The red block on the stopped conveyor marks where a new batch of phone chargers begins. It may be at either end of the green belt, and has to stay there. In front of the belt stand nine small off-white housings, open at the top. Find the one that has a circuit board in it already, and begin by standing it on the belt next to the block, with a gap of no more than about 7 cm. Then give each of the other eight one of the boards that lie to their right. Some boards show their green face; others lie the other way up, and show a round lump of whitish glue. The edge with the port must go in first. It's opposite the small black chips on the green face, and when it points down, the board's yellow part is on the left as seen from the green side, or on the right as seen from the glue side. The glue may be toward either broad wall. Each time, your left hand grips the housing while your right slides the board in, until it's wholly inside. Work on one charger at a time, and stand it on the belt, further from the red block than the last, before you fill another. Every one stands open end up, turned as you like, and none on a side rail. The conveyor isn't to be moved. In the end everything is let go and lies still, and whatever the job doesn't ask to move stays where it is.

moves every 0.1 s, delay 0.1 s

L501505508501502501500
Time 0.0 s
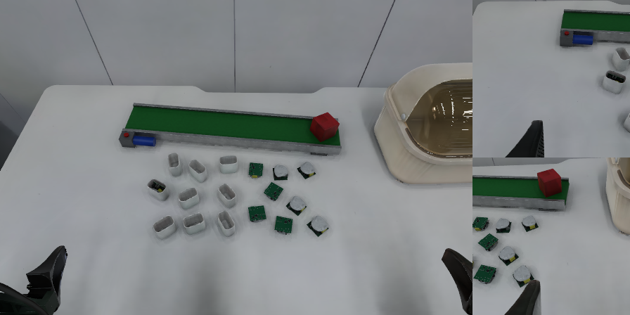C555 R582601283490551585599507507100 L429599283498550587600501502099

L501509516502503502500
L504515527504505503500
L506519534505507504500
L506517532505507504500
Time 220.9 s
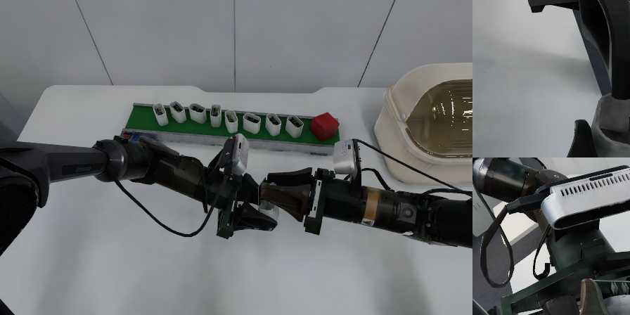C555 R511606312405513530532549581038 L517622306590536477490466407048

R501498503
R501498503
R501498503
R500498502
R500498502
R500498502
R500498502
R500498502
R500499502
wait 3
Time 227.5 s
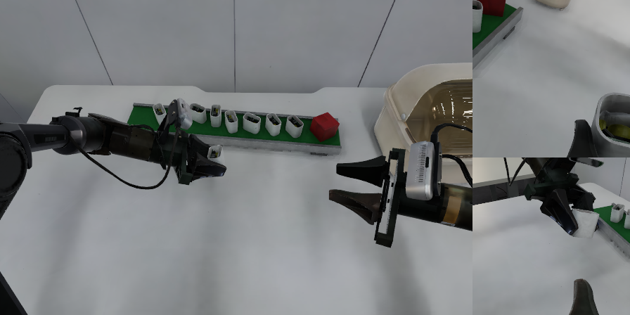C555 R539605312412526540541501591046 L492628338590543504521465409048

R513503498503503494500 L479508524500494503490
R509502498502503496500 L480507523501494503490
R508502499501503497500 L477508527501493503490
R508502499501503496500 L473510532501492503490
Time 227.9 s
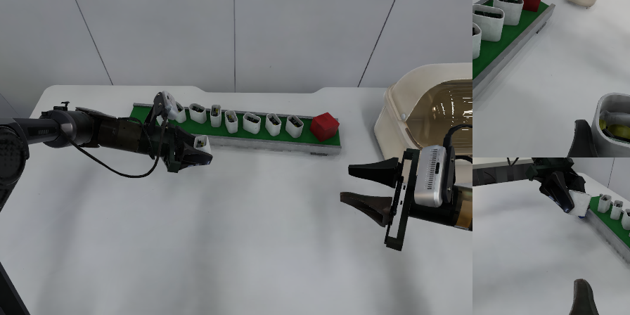C555 R544606312415530543544494590046 L485630346589545511528467410048

R506502498500502497500 L479508524501494503490
R503502498 L478508524501494503490
L475508527502494503490
L472509532502493503490
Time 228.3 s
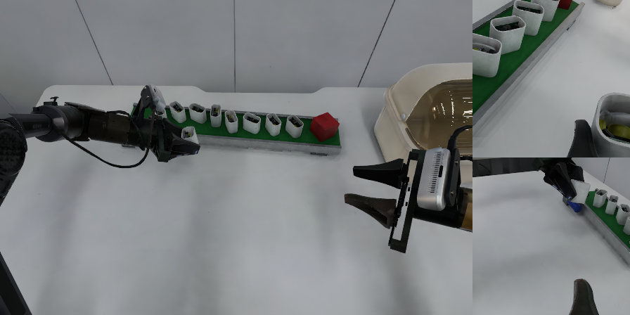C555 R545606312416533544544491589046 L477632355587547517534469412048

L479507523502494503490
L479507523502495503490
L476508527502494503490
L472510532503494504490
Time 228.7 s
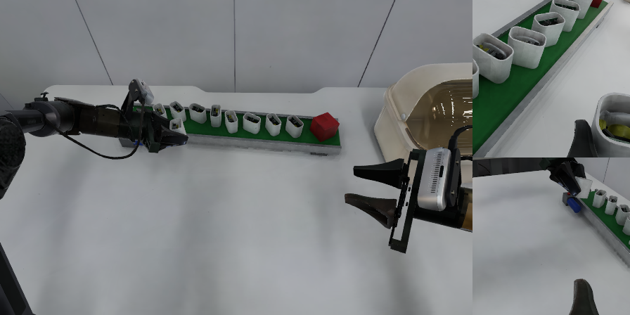C555 R545606312417533545544491589046 L469634363584548523540472413048

L478507523502495503490
L477507523502495503490
L475508526503495504490
L471509531504494504490
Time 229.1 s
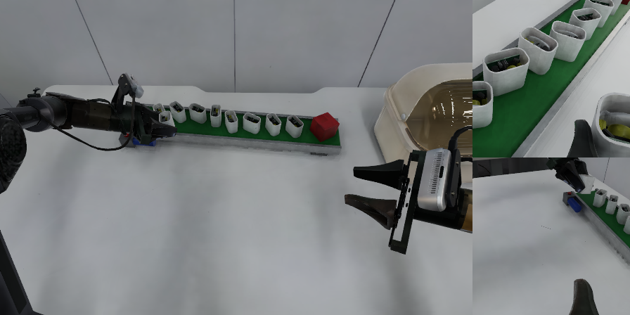C555 R545606311417533545545492589046 L461636371582550528545475414048

L478507523503495503490
L477507524503495503490
L475508527504495504490
L472508532505494505490
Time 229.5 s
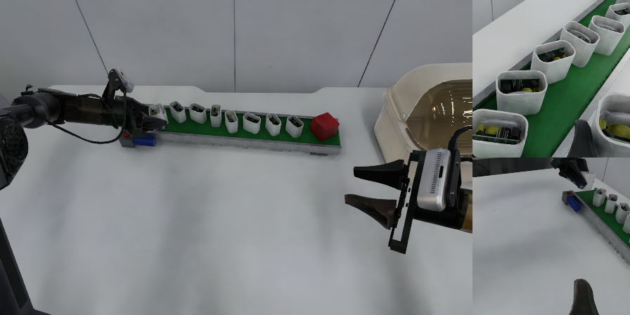C555 R545606311417533545545492589046 L454639379579551534549480415048

L478506523503495504490
L477507524504495504490
L475508528505495504490
L471508532506495505490
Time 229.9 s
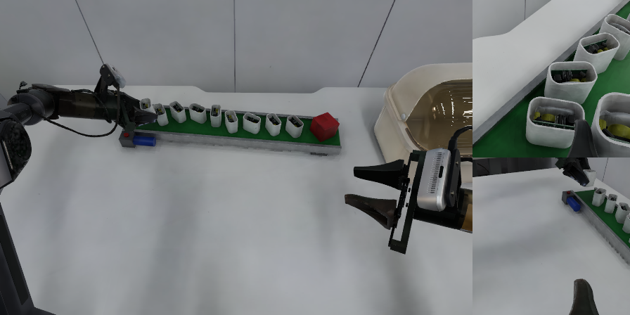C555 R545606312417533545545492589046 L446641387576552539553486417048

L468511532506494505490
L467513532507494505490
L475512525505495504490
L485518518504496504490
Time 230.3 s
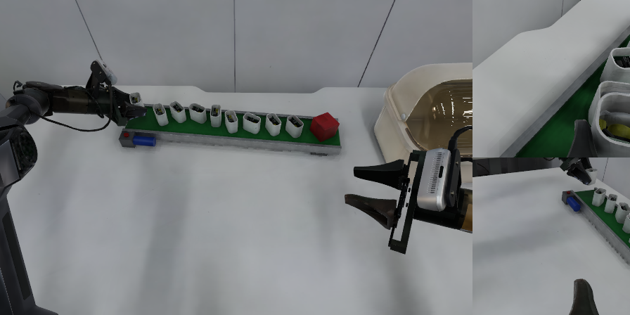C555 R545606312417533545545492589046 L436645396571553546557494418048

L494524513503496503490
L500527509502497502490
L503526507502498502490
L505518505502498501490
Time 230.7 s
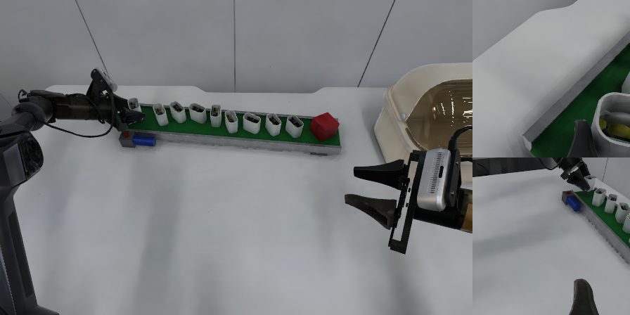C555 R545606312417533545545492589046 L433654399569554548560496420048

L506512505
L505505504
L503503504
L503503503501499500514
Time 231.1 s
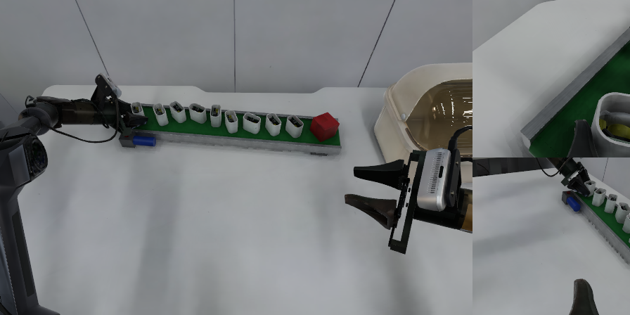C555 R545606312417533545545492589046 L434657399568554549560497420048

L503503502501499500509
L503503502501499500506
L503502502
L502502502
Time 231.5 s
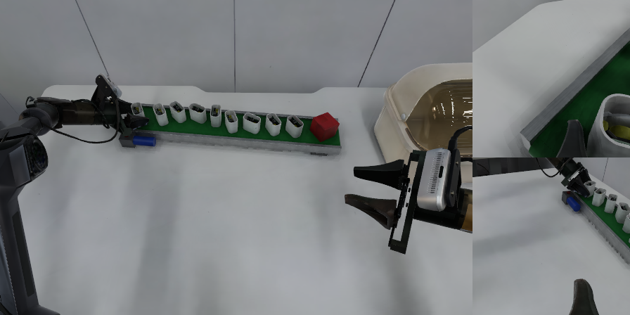C555 R545606312417533545545492589046 L434657400568554549560498420057

L502503502
L502493502
L502484503
L502470503
L502458502
L503456502
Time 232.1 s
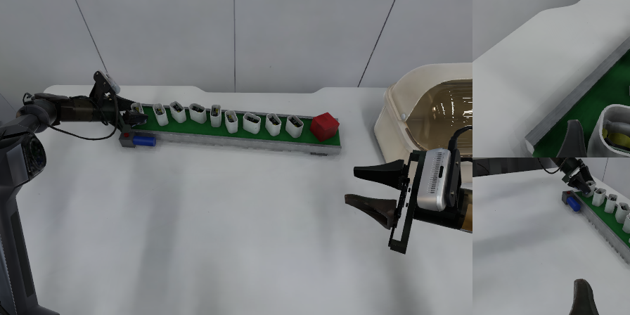C555 R545606312417533545545492589046 L434653400568554550561497420057

L501456496497496501500
L498457489492493502500
L499468490493493502500
L497481484490490503500
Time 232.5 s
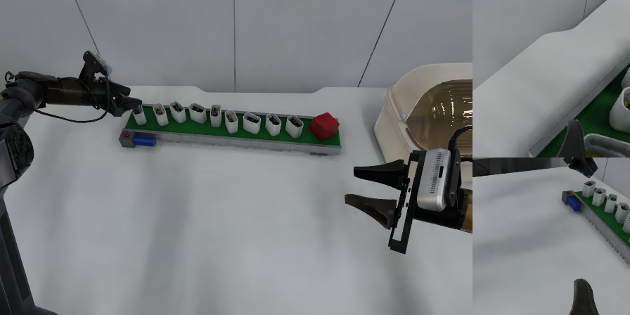C555 R545606312417533545545492589046 L433639399566556550564495423057

L495491477487487504500
L492496469485483505500
L489497466486481506500
L488497464488480506500
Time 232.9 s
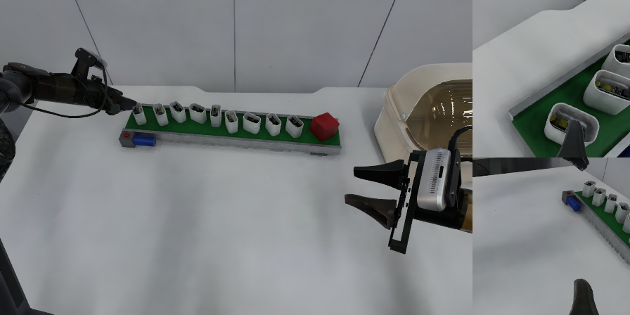C555 R545606312417533545545492589046 L432635389557566549573486434057

L487497462489480507500
L491498475493486506500
L491497475494486506500
L490498470495484506500
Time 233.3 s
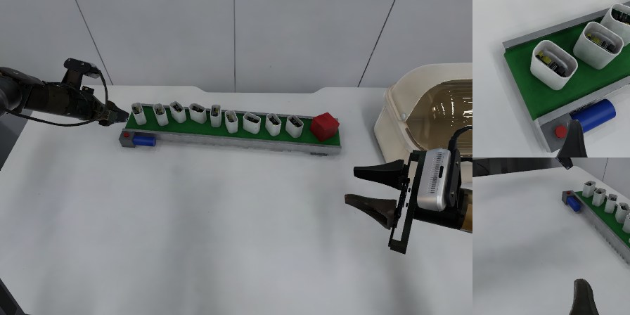C555 R545606312417533545545492589046 L429634377544576548585482450057

L491498473496486506500
L489497471497485506500
L487496468498484507500
L488497470498485507500
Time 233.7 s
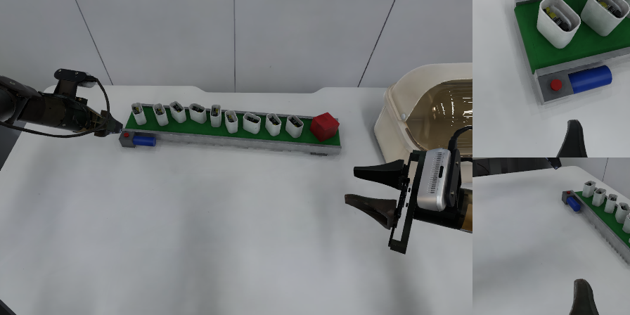C555 R545606312417533545545492589046 L426633366533581549592484465057

L488496469500485507500
L487496467501484507500
L487496468502485506500
L486495467504485506500
